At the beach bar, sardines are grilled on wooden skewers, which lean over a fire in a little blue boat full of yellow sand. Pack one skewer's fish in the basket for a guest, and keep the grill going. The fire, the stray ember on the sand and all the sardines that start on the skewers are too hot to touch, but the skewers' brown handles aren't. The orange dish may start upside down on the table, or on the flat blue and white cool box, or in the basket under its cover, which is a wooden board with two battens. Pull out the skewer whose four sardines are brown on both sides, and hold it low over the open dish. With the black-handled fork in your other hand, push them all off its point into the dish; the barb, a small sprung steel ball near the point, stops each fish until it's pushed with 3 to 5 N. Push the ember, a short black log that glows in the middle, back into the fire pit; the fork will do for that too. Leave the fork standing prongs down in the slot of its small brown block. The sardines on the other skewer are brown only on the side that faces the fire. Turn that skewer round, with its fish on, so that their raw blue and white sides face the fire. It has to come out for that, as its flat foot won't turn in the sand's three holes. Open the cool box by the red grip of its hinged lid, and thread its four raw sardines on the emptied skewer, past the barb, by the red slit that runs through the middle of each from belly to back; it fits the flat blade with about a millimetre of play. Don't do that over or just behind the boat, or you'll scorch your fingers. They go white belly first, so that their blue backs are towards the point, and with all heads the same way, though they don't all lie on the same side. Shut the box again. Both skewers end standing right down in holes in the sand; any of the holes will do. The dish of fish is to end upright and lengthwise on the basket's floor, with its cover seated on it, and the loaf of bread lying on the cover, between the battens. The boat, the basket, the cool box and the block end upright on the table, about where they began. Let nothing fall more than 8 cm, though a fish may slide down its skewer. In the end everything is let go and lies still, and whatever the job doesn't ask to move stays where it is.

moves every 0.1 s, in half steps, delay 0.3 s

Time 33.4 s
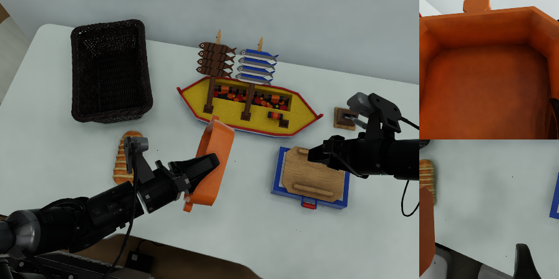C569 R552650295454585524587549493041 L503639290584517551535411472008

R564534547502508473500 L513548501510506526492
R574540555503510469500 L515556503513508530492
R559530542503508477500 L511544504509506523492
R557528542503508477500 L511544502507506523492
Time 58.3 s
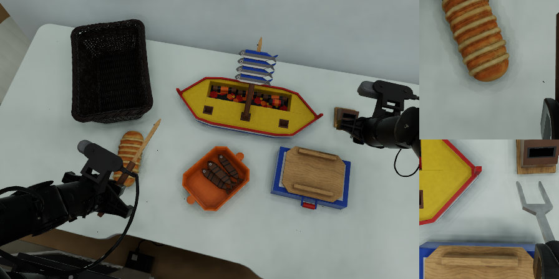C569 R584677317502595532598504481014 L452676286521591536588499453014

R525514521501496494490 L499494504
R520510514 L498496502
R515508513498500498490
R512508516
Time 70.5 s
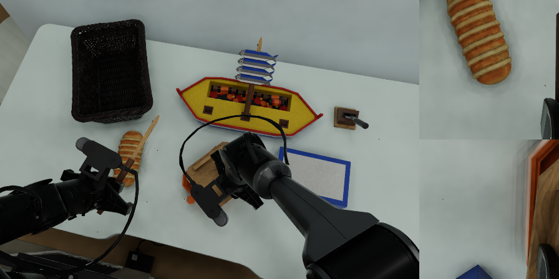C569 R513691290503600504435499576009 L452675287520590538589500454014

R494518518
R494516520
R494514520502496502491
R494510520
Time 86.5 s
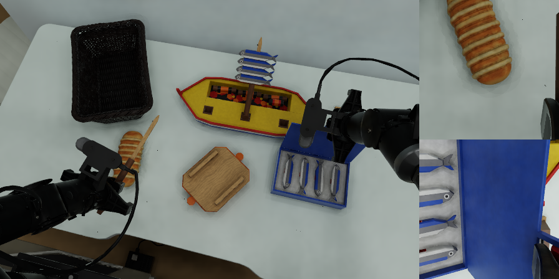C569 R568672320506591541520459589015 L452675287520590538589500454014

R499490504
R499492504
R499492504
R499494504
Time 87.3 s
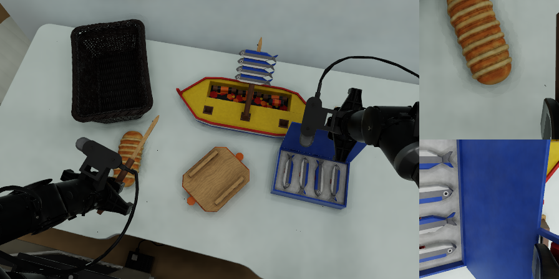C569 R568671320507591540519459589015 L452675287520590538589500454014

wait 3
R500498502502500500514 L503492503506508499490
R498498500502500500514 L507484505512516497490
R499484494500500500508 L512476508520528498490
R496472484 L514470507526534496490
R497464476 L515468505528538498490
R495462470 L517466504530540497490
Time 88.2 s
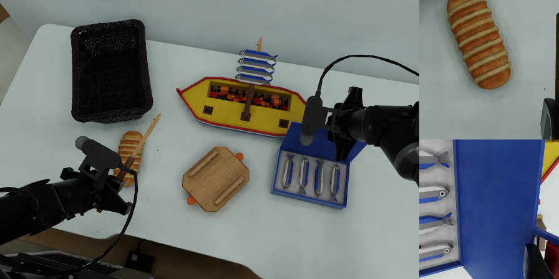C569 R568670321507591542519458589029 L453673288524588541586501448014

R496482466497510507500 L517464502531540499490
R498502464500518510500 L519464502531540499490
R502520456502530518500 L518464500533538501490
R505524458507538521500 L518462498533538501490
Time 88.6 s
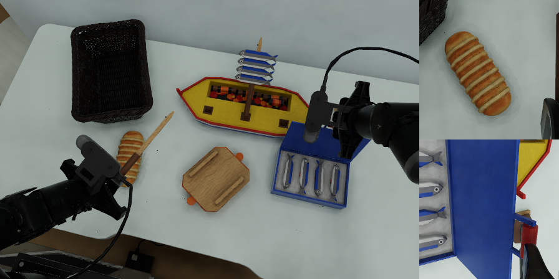C569 R568662319507589544520455587029 L455667290534580549573510433014

R505524460510542524500 L520462496533538503490
R508522461510544524500 L520462496533536503490
R510526463510544526500 L519464494533536503490
R510528465512546526500 L519464494536536504490
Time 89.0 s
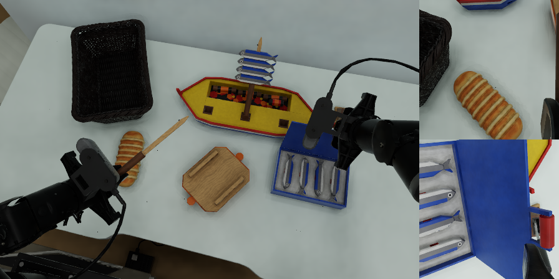C569 R568664313507588547538455581029 L458660290544571555558523422014

R513530466512546526500 L521464491536536504490
R513532466512546526500 L522462489536534504490
R513536466510544526500 L522462489536534506490
R513540466510544526500 L522462487536532506490
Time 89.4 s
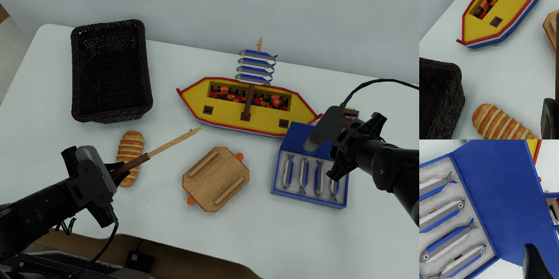C569 R569667308507586551562456565029 L461654290554561558542540419014

R513542468510542526500 L522462487538532506490
R513544468512544526500 L524464486538532506490
R513550466511544528500 L524462486538530506490
R514556464509546529500 L523462484536530506490
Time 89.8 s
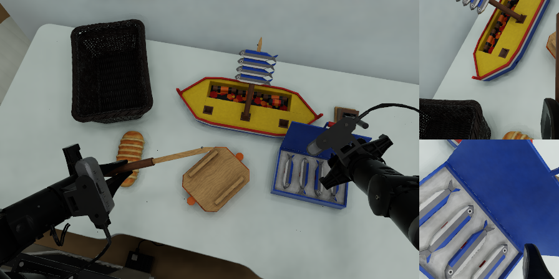C569 R570672303508583555580462546029 L464647289562551559526558423014

R516564462507544529500 L523462484536530506490
R513566460506542527500 L525462484536530506490
R515568458506544527500 L527460482539530508490
R515568456506542527500 L527458484541528507490
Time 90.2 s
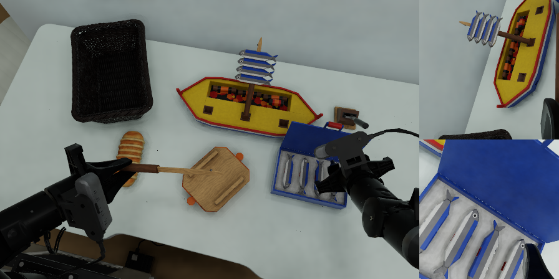C569 R572679299510579560595474519029 L467640287571541558509576436014

R514568454506544527500 L527456484541528507490
R514568452506544527500 L529452483542528505490
R512562452506538525500 L529450483542528503490
R510554455505534521500 L531452483542528505490
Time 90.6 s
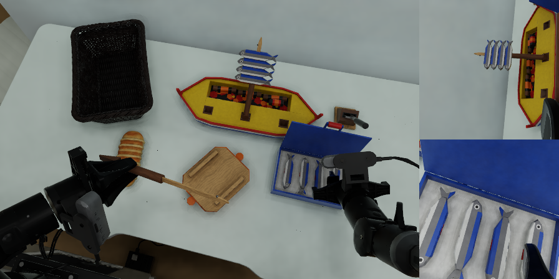C569 R573688293512577562599488496029 L471635285577533555496588453014

R507536466501522514500 L530452481543528507490
R505524476499512506500 L529454483543528507490
R504516481497506503500 L530456481541528507490
R501516479494504501500 L530456481540528505490
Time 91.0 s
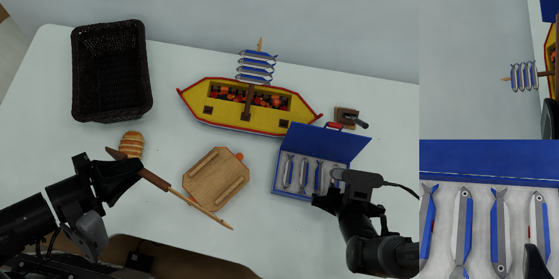C569 R575694289514576563598499480029 L474629284583525550487595473014

R501518479494502499500 L530458481540526505490
R503518479494502499500 L531458483542526505490
R502514483 L531464483541526507490
R500506490 L531464483541526507490
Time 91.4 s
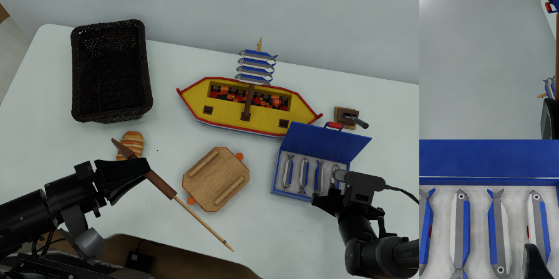C569 R575694289515575564598499478029 L479621281589517543481598499014

R499502496 L531466483540526505490
L531468483540526505490
L531468485540526505490
L531470485540524505490
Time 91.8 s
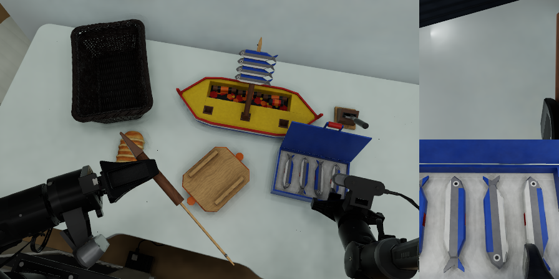C569 R575696287516577562597499477029 L484614278594511533479594528014

L531470485542524503490
L531472485542524503490
L531474485542526503490
L531476483540526503490
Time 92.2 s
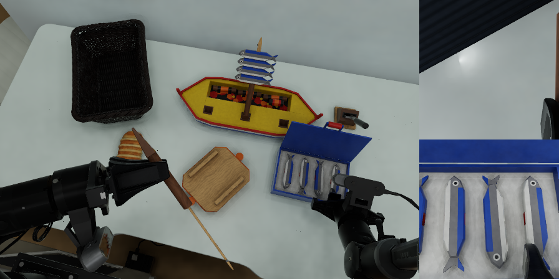C569 R575696287515577562597499477029 L488609277597508524481583552014

L531478483539528501490
L527482484537526500490
L521484485529520500490
L518488488524516499490
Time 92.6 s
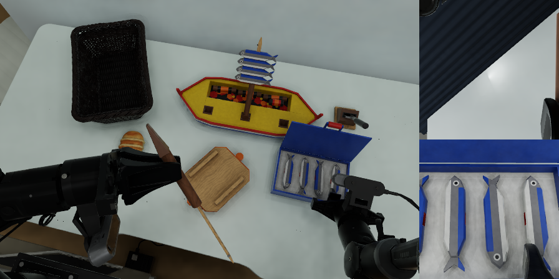C569 R575696287515577562597499477029 L493605276599506512487569571014

L516490490520514499490
L516492490522516499490
L514494489516514498490
L516494488518516498490
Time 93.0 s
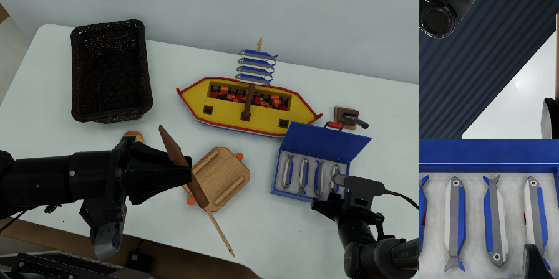C569 R575696287515577562597499477029 L495603275600505506492559581014

L516492490520516498490
L512494491516512498490
L508498492508508498490
L505500493502506500490
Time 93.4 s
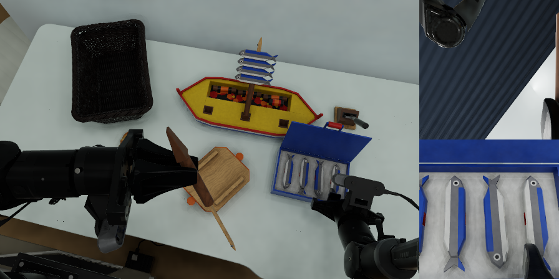C569 R575696287515577562597499477029 L497602274600504499499548588014

L505502493
L505500493
L505502495
L503502495
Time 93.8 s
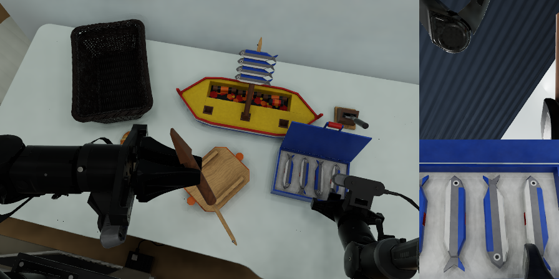C569 R575696287515577562597499477029 L498601274600504498500545589014

L503500495
hold
hold
hold
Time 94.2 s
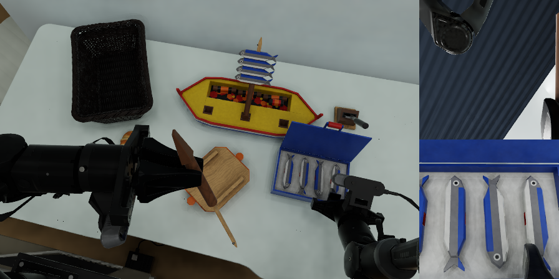C569 R575696287515577562597499477029 L498602273600504497501546589014

hold
R502512508
R504522516
R506528527
R506524537
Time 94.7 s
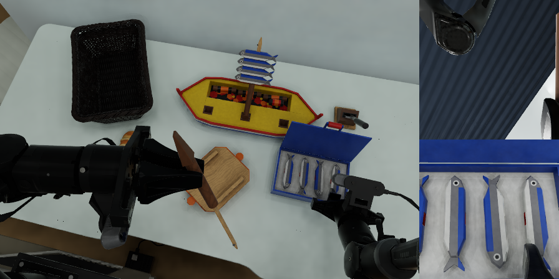C569 R575697287515578561597499477029 L498601273600504496502546589014

R506522544506498501500
R506522546506498501500
R506512536506498501500
R505502523
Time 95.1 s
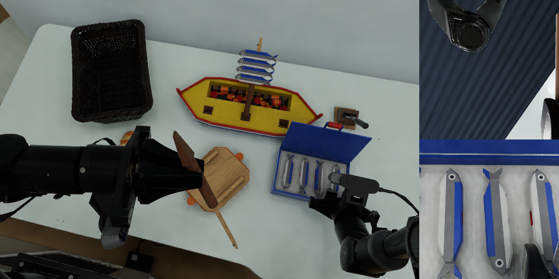C569 R575702290515578561597498477029 L498601273600504496502546589014

R505496513
R503496512
R504496507502502502479
R502498502500502502479
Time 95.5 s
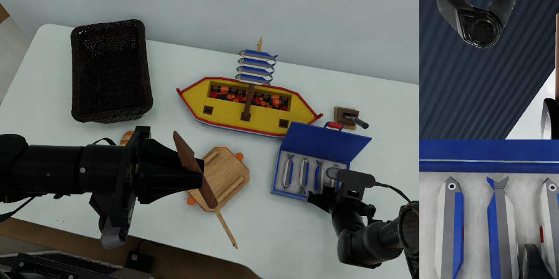C569 R576704293515577562598498478029 L498601273600504496502546589014

R500500500500500502490
R500500500500500502490
R500474500500502502490
R502448498
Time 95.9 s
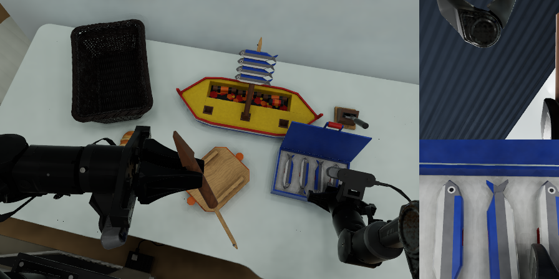C569 R576704293515577562598499478019 L498601273600504496502546589014

R497424486497512505490
R492416473494520510490
R475418452492528520490
R458422440490532529490
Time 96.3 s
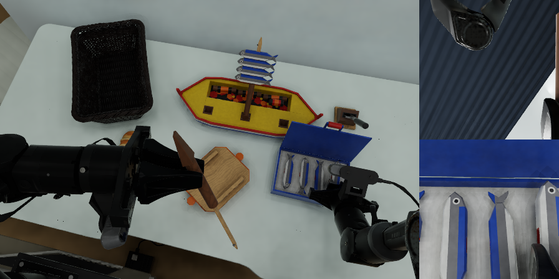C569 R576697294515576564597500478019 L498601273600504496502546589014

R441432431490530537490
R430440428491528543490
R427454430491522543490
R426462437493516543490
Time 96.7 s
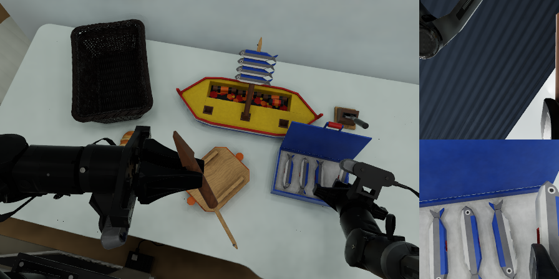C569 R571682288516579559592510462019 L498601273600504496502546589014

R439472448493510534490
R436474451493506534490
R431472450494504536490
R436476455495502534490
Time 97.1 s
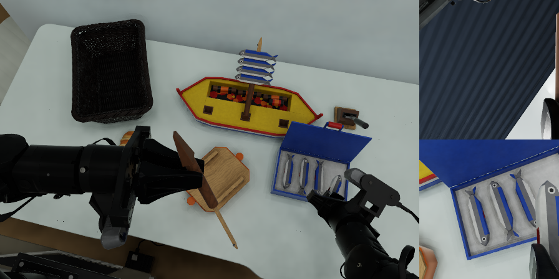C569 R560674279504582557583528452019 L498601273600504496502546589014

R434476453495500534490
R429472450494498538490
R434476453495498534490
R432474452494496536490
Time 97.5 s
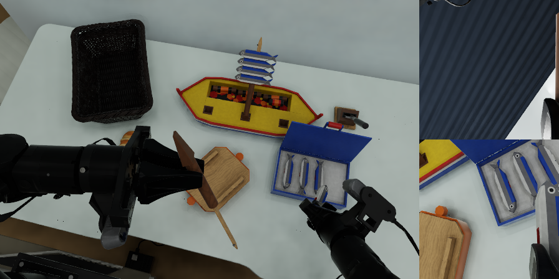C569 R550669272490582556575544450019 L498601273600504496502546589014

R429470450494496538490
R436472455496494536490
R434470451496492536490
R431464448496490538490
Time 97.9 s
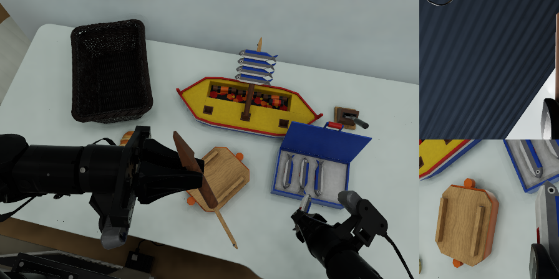C569 R541664267476580555567555450019 L498601273600504496502546589014

R436468453497488533490
R432462446496486538490
R425454439497484542490
R419444432498480546490
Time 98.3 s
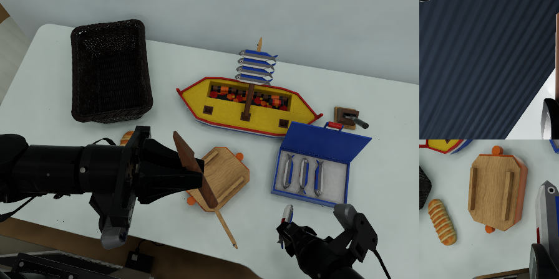C569 R532659261460574554557566451019 L498601273600504496502546589014

R420440430496478546490
R433444439495482542490
R441448448496482536490
R454450469497488523490
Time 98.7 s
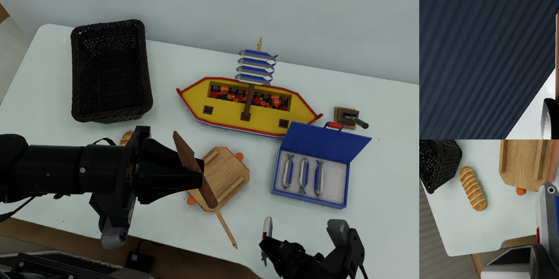C569 R522651253442563551545578455019 L498601273600504496502546589014

R462448486497490515490
R474460496500494508490
R485474497503494505490
R490488492501494504490
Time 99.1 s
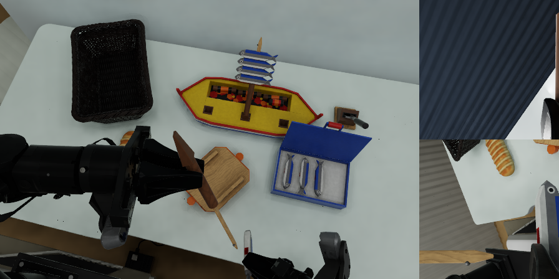C569 R514644248431555547535582455019 L498601273600504496502546589014

R490490492501494504490
R490490492
R490490492
R492490494
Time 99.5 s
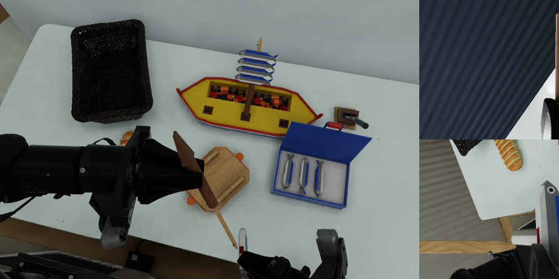C569 R514642249430554547535583457019 L498601273600504496502546589014

R495492495
R495494497
R498496500
hold
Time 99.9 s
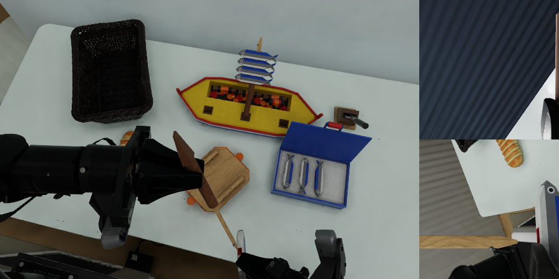C569 R513641248428553545535583457019 L498601273600504496502546589014

hold
hold
hold
R500496502
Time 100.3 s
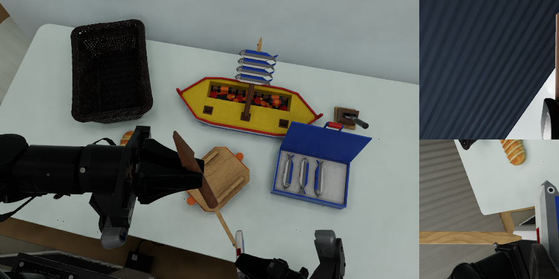C569 R512640248428553545535584458019 L498601273600504496502546589014

R501492504502500502490
R501490504503498503490
R498490502
R495486505
R493484506
R495490505
hold
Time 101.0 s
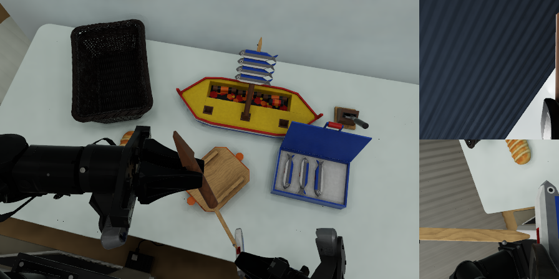C569 R512638249427551546534585460019 L498601273600504496502546589014

hold
hold
hold
hold
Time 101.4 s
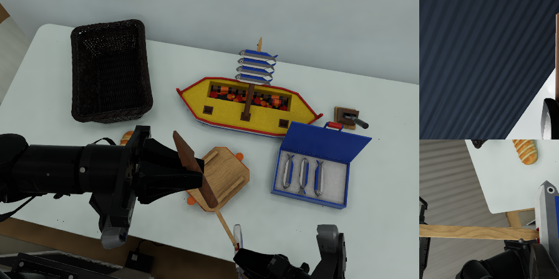C569 R512636250427550546533586460019 L498601273600504496502546589014

R498496502
R497490503
R494482508
R492476510
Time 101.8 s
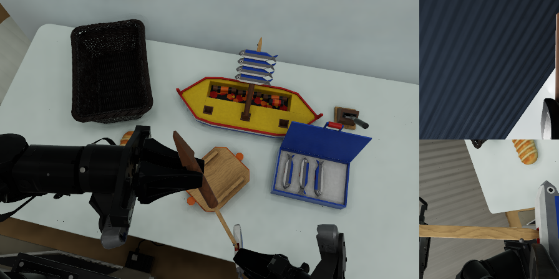C569 R511635250427550546533585460019 L498601273600504496502546589014

R487468515500498500490
R484464520
R483460522 L498504502
R482458520 L498504502
